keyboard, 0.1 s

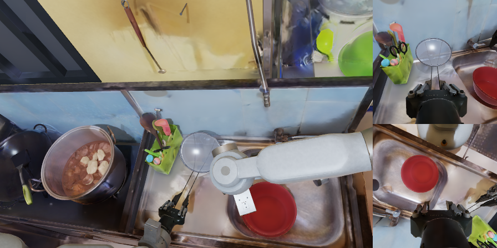R -48 857 266, -5 98 19, -97 -1 -23, 45. L -236 941 276, 28 56 78, 93 6 -37, 26. Camera 1158, -20 84 51, 97 24 0

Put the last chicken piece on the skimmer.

L> f18 s3 l1 x26
